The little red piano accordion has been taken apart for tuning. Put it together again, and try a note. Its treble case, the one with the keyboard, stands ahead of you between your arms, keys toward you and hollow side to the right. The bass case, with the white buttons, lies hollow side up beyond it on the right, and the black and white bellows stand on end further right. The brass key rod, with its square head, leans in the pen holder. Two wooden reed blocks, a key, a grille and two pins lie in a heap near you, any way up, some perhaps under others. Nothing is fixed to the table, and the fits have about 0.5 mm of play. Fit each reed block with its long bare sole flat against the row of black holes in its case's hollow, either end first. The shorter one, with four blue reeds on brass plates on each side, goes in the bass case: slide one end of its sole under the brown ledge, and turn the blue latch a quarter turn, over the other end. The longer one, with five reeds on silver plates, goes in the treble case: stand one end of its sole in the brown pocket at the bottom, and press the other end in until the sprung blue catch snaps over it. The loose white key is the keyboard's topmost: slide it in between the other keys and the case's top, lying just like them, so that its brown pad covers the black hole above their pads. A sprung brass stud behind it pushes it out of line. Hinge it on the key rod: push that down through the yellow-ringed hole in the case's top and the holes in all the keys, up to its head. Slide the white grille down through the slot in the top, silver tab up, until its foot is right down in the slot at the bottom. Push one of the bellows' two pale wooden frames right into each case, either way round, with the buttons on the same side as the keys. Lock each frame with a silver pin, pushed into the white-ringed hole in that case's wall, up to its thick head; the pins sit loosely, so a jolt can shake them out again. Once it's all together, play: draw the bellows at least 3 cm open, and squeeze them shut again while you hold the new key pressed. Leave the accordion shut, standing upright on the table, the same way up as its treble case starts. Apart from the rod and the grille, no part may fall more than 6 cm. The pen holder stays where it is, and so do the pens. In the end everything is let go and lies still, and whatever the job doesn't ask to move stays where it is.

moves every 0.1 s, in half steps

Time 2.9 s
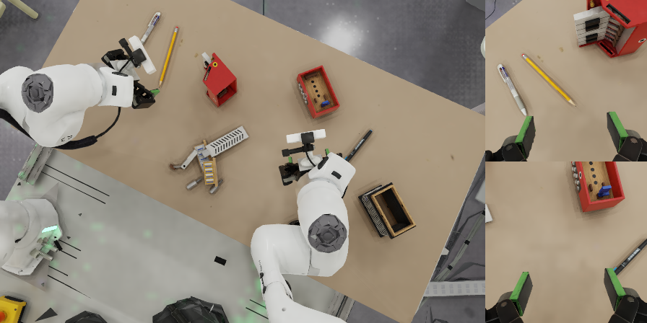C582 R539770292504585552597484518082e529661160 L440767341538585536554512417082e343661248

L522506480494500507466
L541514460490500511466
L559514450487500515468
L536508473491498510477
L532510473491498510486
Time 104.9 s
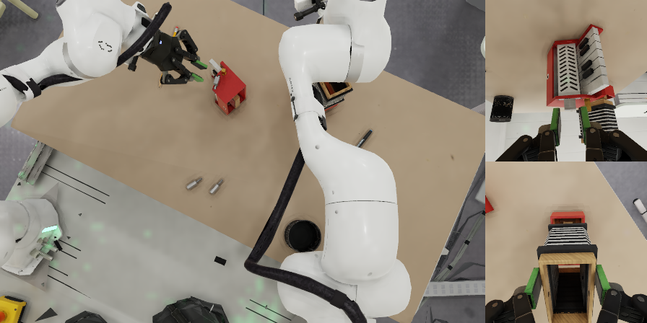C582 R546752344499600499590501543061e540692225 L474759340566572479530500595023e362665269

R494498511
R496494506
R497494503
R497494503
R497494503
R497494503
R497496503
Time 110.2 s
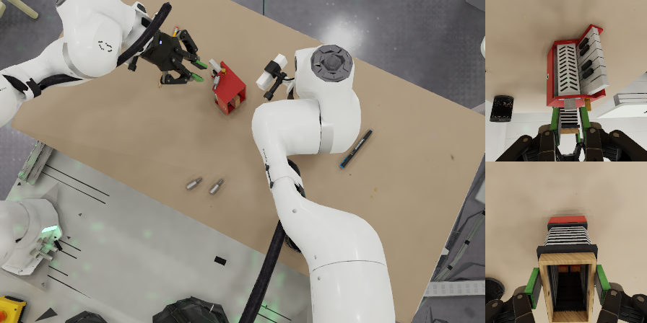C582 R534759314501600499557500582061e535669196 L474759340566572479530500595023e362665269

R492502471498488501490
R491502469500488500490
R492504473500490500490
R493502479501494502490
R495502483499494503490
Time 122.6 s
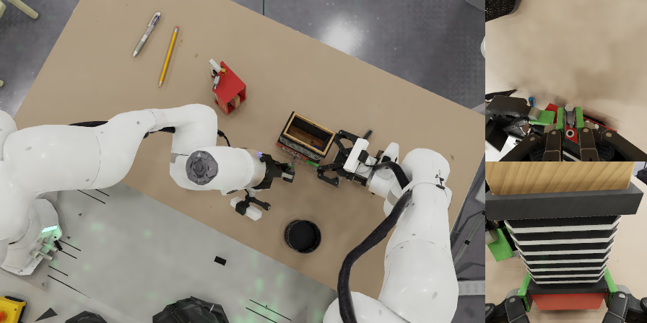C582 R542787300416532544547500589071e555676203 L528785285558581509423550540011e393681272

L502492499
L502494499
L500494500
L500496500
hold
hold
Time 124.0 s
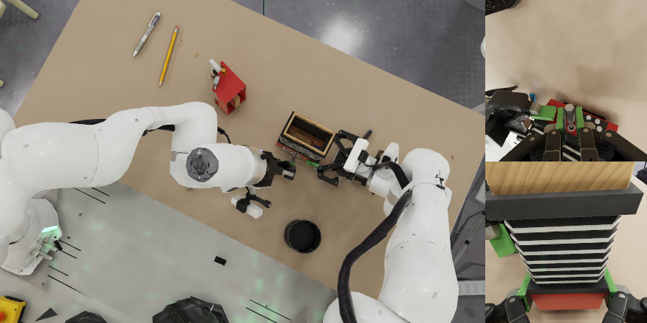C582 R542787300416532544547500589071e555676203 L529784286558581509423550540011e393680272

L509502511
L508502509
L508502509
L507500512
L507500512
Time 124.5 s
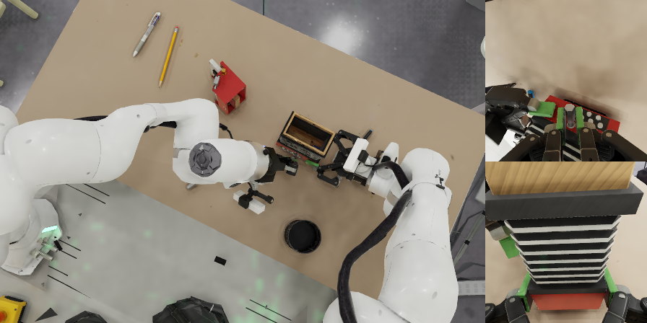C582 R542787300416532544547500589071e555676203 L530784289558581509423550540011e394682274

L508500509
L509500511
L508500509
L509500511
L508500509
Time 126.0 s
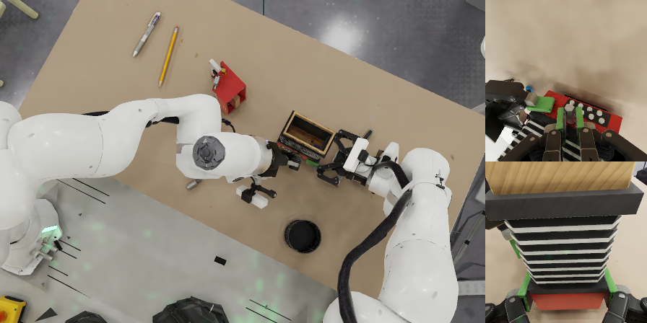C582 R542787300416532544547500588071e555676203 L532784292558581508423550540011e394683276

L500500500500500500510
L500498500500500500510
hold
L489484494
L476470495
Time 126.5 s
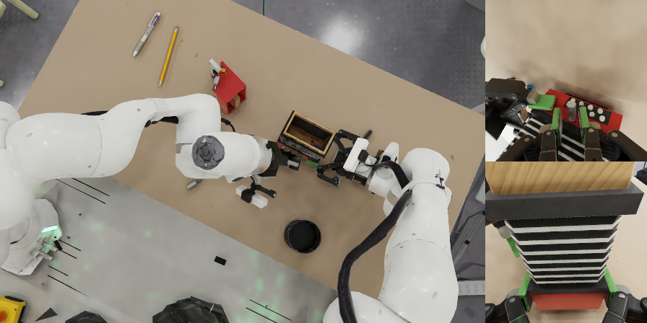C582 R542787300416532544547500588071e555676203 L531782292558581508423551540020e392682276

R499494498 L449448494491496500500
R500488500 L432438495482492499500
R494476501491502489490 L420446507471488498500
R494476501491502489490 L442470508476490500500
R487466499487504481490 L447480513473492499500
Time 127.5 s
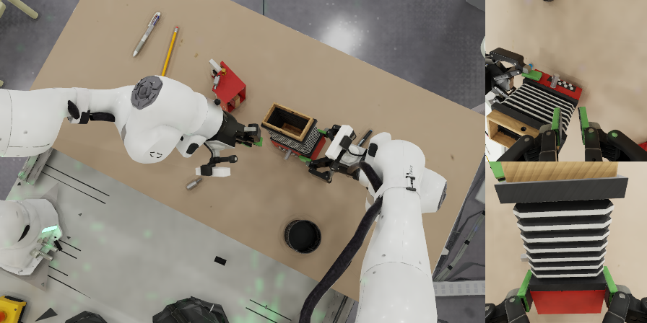C582 R538780301426554541551503586071e544668193 L507765299560579487420560503020e365670282

R490478498484504479490 L447478539471490499524
R482472499477506473490 L437478552461484502524
R475468502471508465490 L424474575455484502522
R472468501473510464490 L427478578456486504513
R481476502474508466490 L443482573455486507500
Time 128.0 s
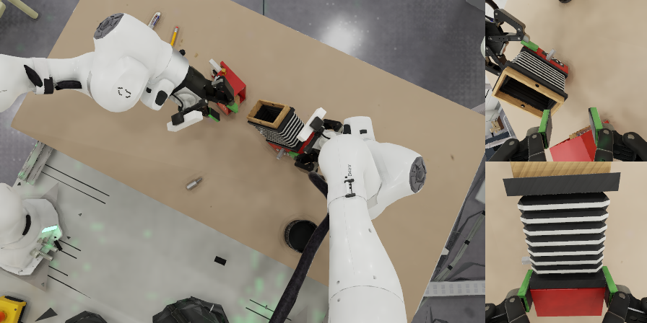C582 R532775302449580530557506582071e535664184 L488759317562572467421553468045e348673292

R484478503472508466490 L445486579455486507500
R480480504472510466490 L450494590454486509500
R482482504473510464490 L456498594452486510500
R485484505473510464490 L470506596451488513500
R484486507471510465490 L480510598450488515500
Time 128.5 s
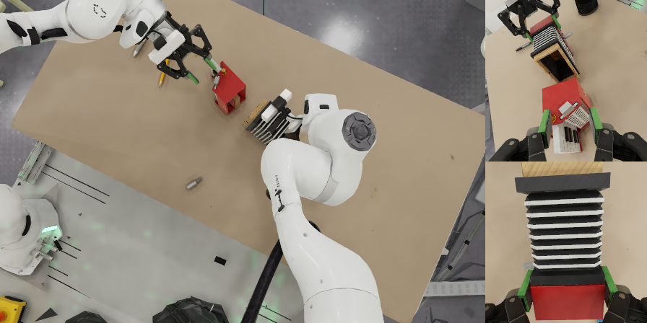C582 R526773302478597510564506576071e531664185 L476758341562558447425526439045e344684307

R486490508471508465490 L496526600447490519500
R486492508473508464490 L509532601447490519500
R487496506473510464490 L513524560470496511500
R490498507473510464490 L508508518493500505500
R488510507473510464490 L499492492502500505500
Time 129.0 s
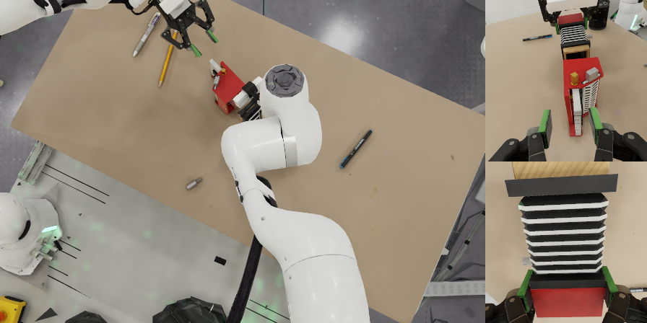C582 R522773302510599486571503571072e530669197 L477762356561547436427501432045e351702321

R485514511476510465490 L498496495
R492506508486506478490 L498510501
R502492505495502493490 L500508500
R509494500
R509494496
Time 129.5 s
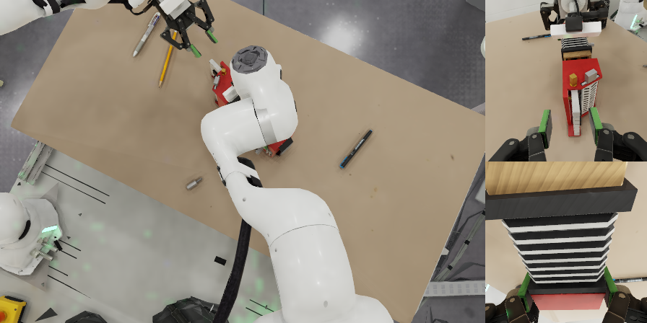C582 R520776304521595477573501569071e527675207 L477762356560547436427500432045e351701321

R505494498
R505494498
R505494498
R504494498
R502496499
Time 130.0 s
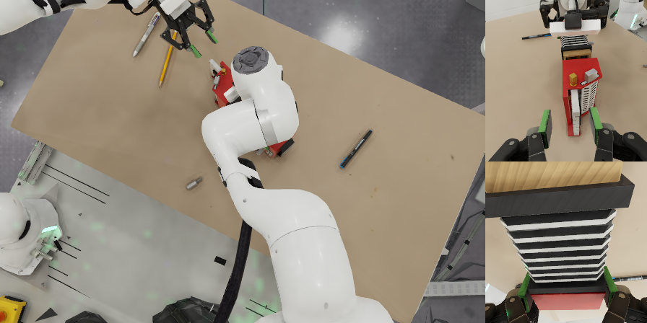C582 R520775304521595477573501568071e527674207 L477762356560547436427499431045e351701321

hold
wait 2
R497500503 L511510486
R494502507 L522518475
R494504507 L524520474
R493504505 L517512484
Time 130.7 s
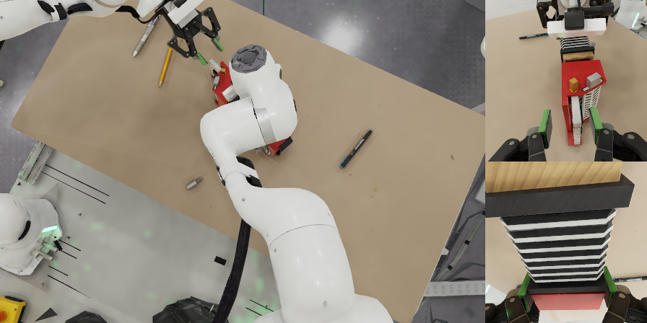C582 R519775304521595477573501568071e527675207 L481766352560547435427499432045e352701321

R495502504 L510508489
R493500503 L511508486
R495502502 L513508485
L506504493
R497502503 L504504494
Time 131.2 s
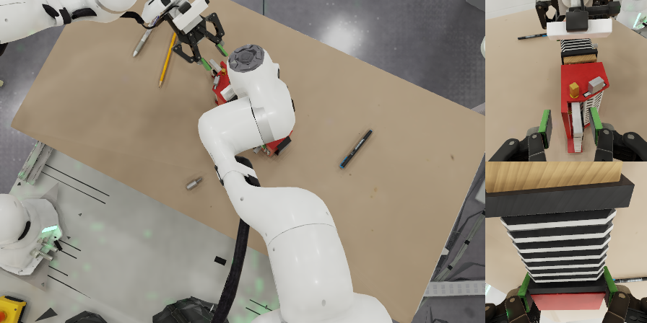C582 R518775305521595477573500568071e527675208 L483767349560547435427499432045e353702321

R493502503 L506506493
R491502504 L510508489
R493502503 L509506492
L505502496
hold
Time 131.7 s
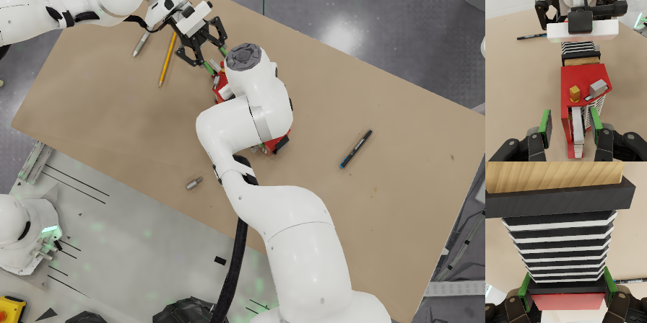C582 R517775305521595477573501568071e527675208 L485769348560547435427499432045e354702321

L500500500499500498460
L500500500499500498460
L499500498499500498460
L499500498500500500467
L499500498500500500476
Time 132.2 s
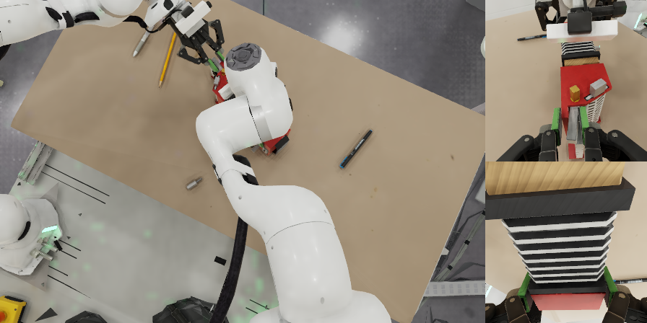C582 R517775305521595477573500568071e527676209 L485769348560546435427500432020e354702321

L500500500500500500480
L500500500500500500480
L500500500500500500480
R501500502
R500500504
R498500505
R494500507
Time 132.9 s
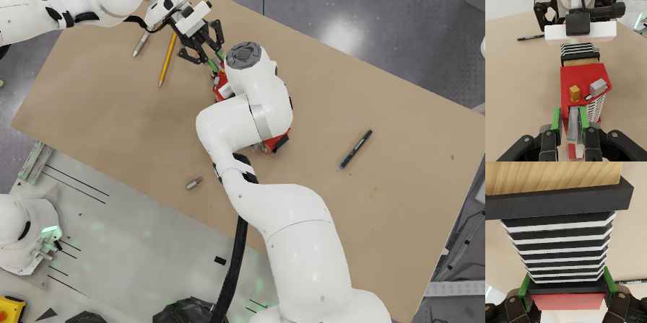C582 R517775306521595477573500568071e527676209 L485769348560546435427500432020e354702321

R491500508
R489500509
R489500509
R489500509
R492500508
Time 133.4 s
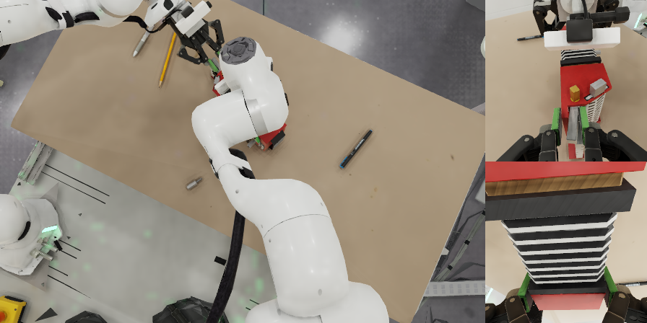C582 R514776308521595477573501568071e526678211 L485769348560546435427500432020e353702321

R492500508
R492500508
R492500508
R491502508
R490502511
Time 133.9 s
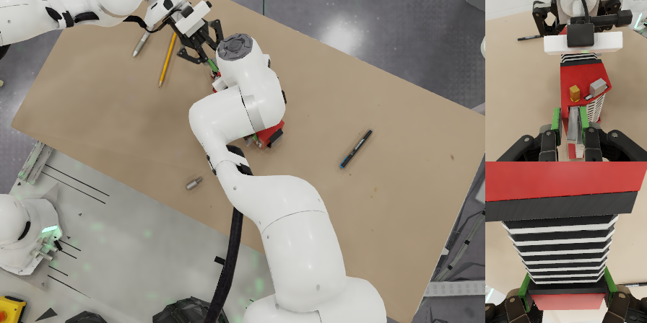C582 R513776310522595476573501568071e526679213 L485769348561547435427500432020e353702321

R488502512
R490502511
R491502508 L502500495
R491502508 L504500494
R491502508 L504500494
R491502508 L504500494
R491502508 L504500494
R491502508 L504500494
R491502508 L504500494
R495502504 L504500494
R500500500 L504500494
R500500500503500501514 L504500494
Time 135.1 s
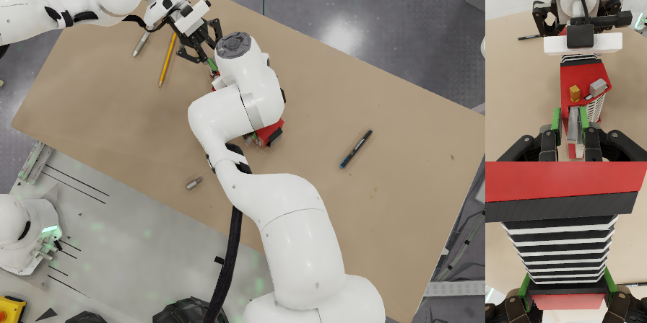C582 R513776310522595476573501568071e525680214 L485769348561547436427500431020e353702321

R500500500503500501511 L504500494
R498492501502500499511 L502500495
R500486500500500500507 L503500497
R495456493503508497500
R491428489508514494500
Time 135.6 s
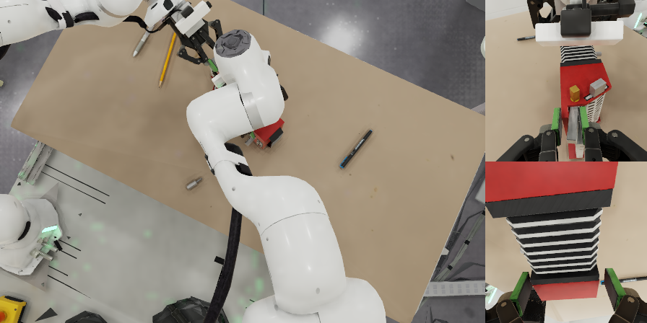C582 R513770311522595478576497565082e525678211 L485769348560547435427500432020e353702321

R468440472520530487500
R454476461529546481500
R442516453534548478500
R442516453535548480500
R437512447537550484460
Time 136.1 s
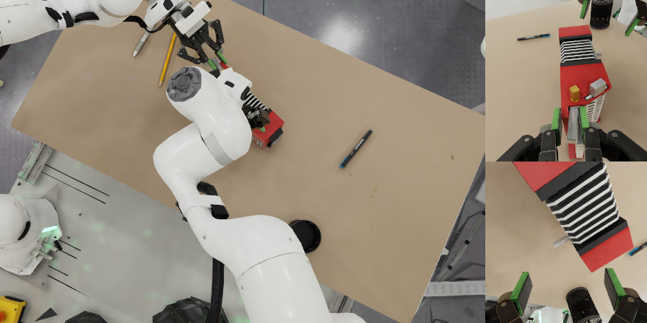C582 R499765301532595493592471524081e520670198 L485769348560547435427500432020e354702321

R431518443537550486460
R425526443541548489460
R424528442541546489460
R426530441542546490462
R427534443542548492471
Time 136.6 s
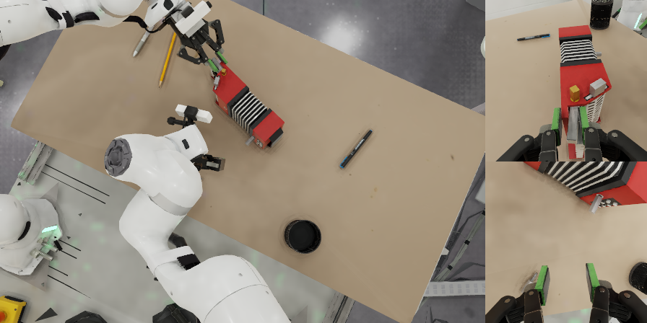C582 R478771287542590511587463469039e515667189 L485769348560546435427500432020e354702321

R430536446544546496480
R434538448545546498489
R438540453546544500500
R442542458546542500500
R451542463546542501500
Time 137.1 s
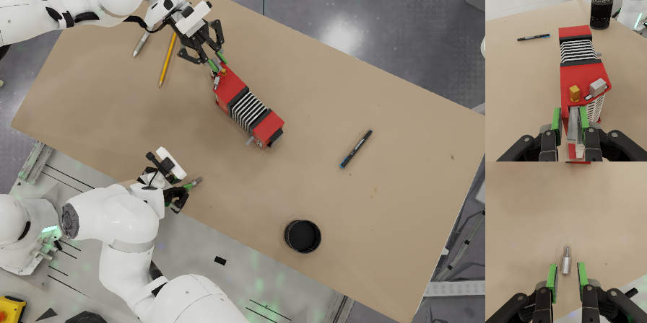C582 R461780275551581528564486425023e508668188 L485769348560546435427500432020e354702321

R457542467547542503500
R479526483527524501500
R497508497506506499500
R509494505
R505500498
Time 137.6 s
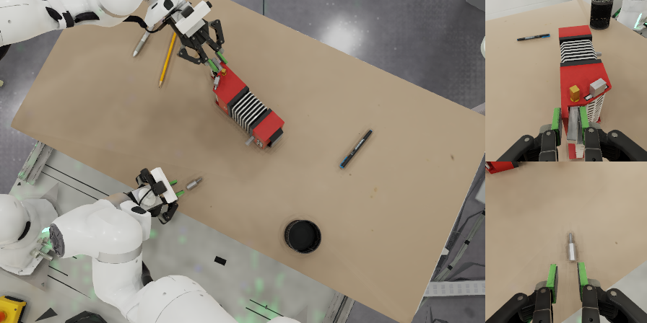C582 R457784272555577534552500415023e504671191 L485769348560546435427500432020e354702321

R501504493
R503504497
hold
hold
hold
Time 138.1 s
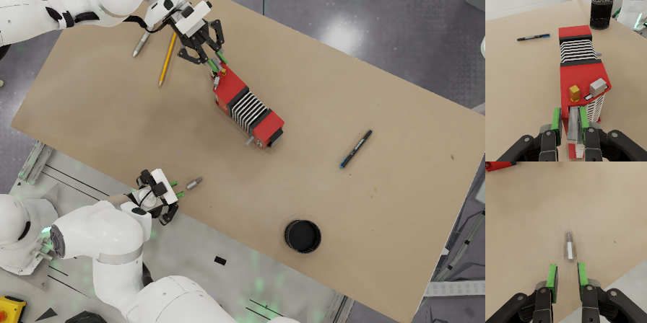C582 R457785272555577534552500415023e504671190 L485769348560546435427500432020e354702321

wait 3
R513514505500498500500
R522526510
R523528512502496499500
R516522511
R510516507
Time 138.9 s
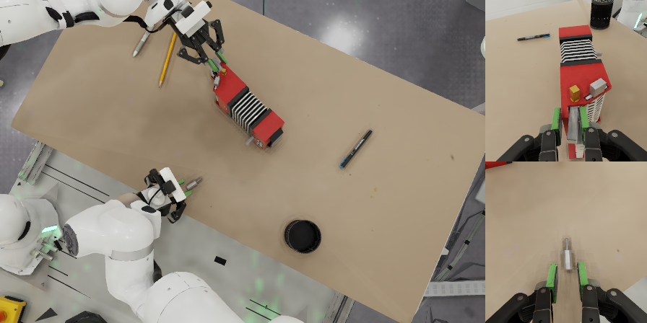C582 R461789273554576535554500416023e505671191 L485769348560546435427500432020e354702321

R510516509
R508514509
R505510507
R504510505
R505510507
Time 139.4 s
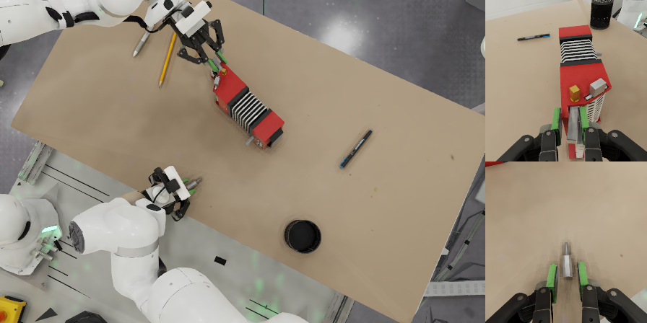C582 R463792274554576535554500416023e505671192 L485769348560546435427500432020e354702321

R508514508
R508512508
R504506505
hold
R499500503500498500477
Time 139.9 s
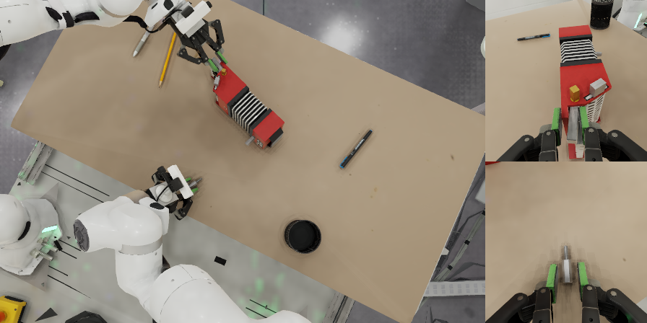C582 R464794275554577535554500416022e505672193 L485769348560546435427500432020e354702321

R499500503500498500477
R500500500500500500479
R500500500500500500488
R500500500500500500489
R500500500500500500489
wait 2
R502468505
R503434512501498502490
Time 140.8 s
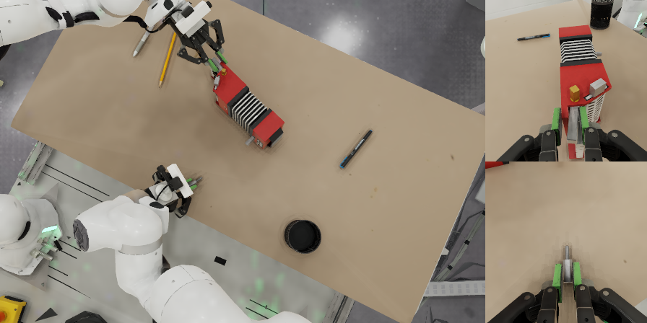C582 R464793276554576535555500416011e505671193 L485769348560546435427500432020e354702321

R512438536504494505490
R520472555508492508490
R525504566508492508490
R524500568508492509490
R517488564510490507490
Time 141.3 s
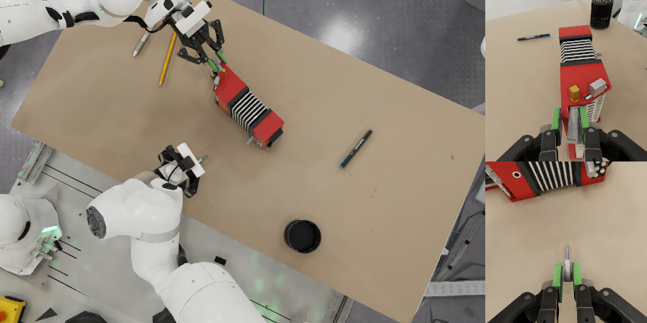C582 R469783291546577544560509421011e510669191 L485769348560546435427500432020e354702321

R519492564510490507490
R522494565508490508490
R520494565508490508490
R518494562510492507490
R510498537506496504490
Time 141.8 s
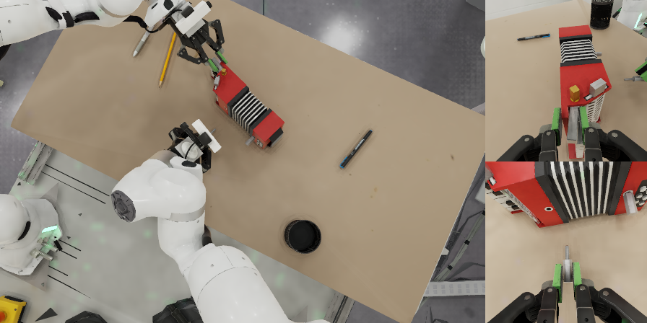C582 R475781305539576553565518426011e513669193 L485769348560546435427500432020e354702321

R507498530504496505490
R507494530504496505490
R511496535506496504490
R508500527
R501498522503496501490
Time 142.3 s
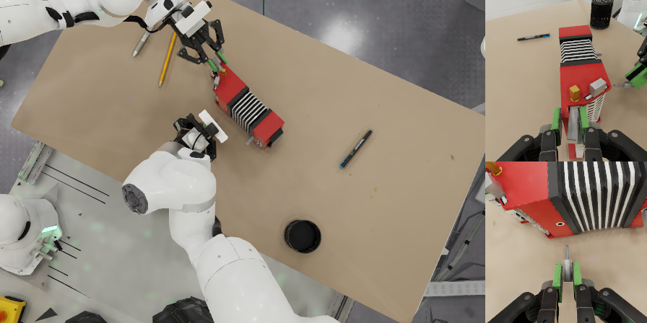C582 R477781313535575557567523429011e514670196 L485769348560546435427500432020e354702321

R502496519
R505500517503498503490
R505500515
R503498516503498503490
R502498514
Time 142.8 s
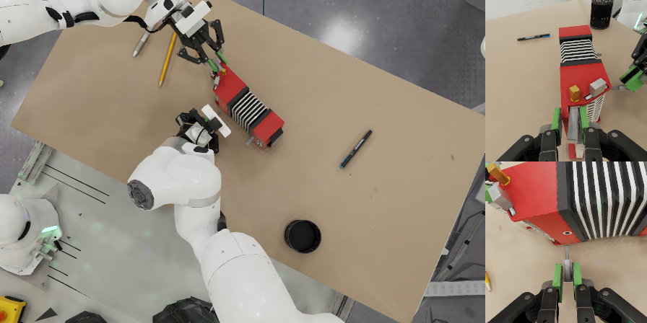C582 R478780316533574559567525431011e514670197 L485769348560546435427500432020e354702321

R501500508
hold
hold
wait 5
R506500504
R511498504502498499490
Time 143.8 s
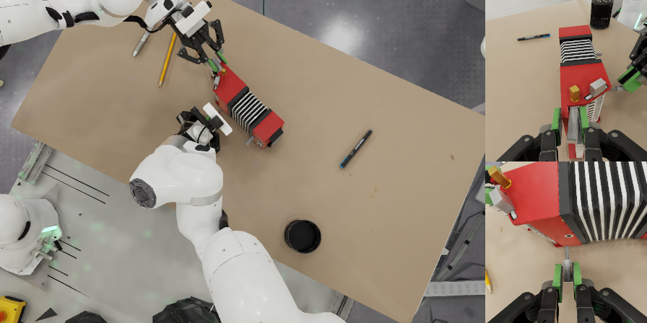C582 R479780317533574559568526431011e514671197 L485769348560546435427500432020e354702321

R511498504
R509500500
R509498500
R509498500
R507498501
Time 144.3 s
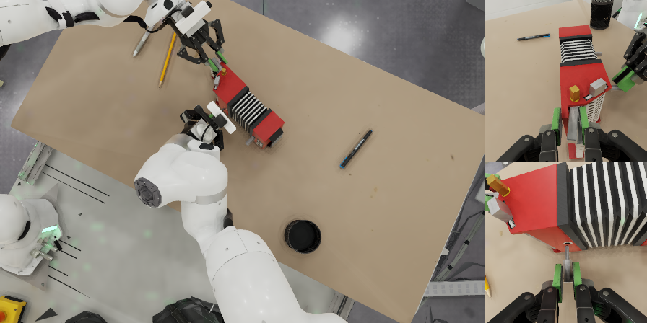C582 R480780318532573560568526432011e515671197 L485769348560546435427500432020e354702321

R509498505
R510498509
R510498507
R508500508
R508500509
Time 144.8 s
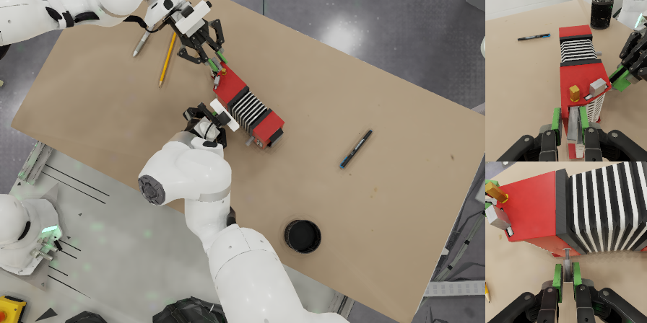C582 R482780320532573560568526432011e515671198 L485769348561547435427500432020e354702321

R508500508
R508500508
R508498508
R508498508
R508500508
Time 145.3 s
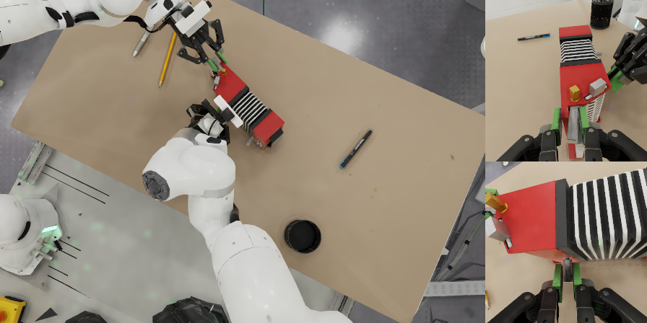C582 R484780322532573560568526432011e516671199 L485769348561547435427500432020e354702321

R508500509
R508500508
R506500504
R504500505
R504500505
R504498505
R504498505
R504500505
R504500505
R504498505
R503500503500498500514
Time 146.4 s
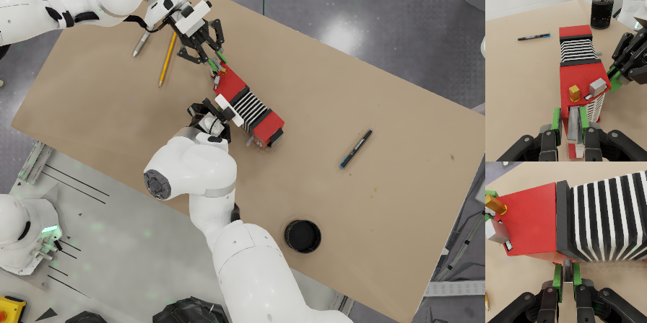C582 R485780322532573560568526432011e516671199 L485769348561547435427500432020e354702321

R500500500500498500510
R500500500500500500510
hold
R487484480499500498500
R474468461498500496500
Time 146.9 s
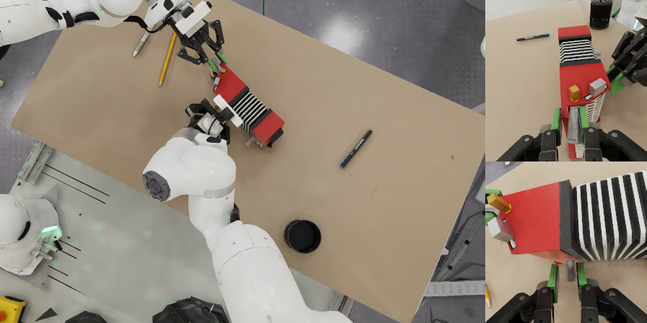C582 R483779321532573561569526432020e516670197 L485769347560546435427500432020e354702321

R503440437493502488500
R541428429487502480500
R557464436487500481500
R547510438491500484500
R541538445492500486500
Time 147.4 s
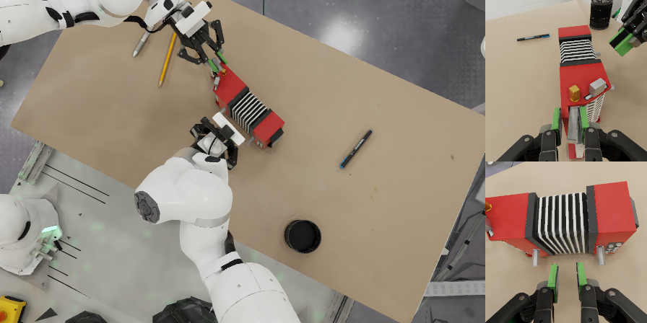C582 R492772305543572554571510431020e519665184 L485769347560546435427500432020e354702321

R529516466496502491500
R516514478498500495481
R512528482495500493481
R512536484495500493483
R510524489498502496493
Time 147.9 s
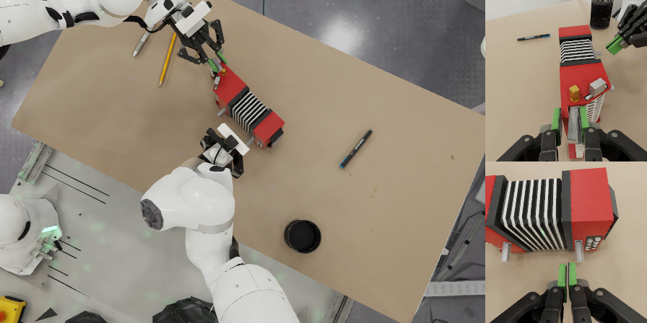C582 R496778300547572552572503430001e519665184 L485769348560546435427500432020e354702321

R509516490498500496500
R507514490
R506512493
R506514493499502498498
R506514493498500496498
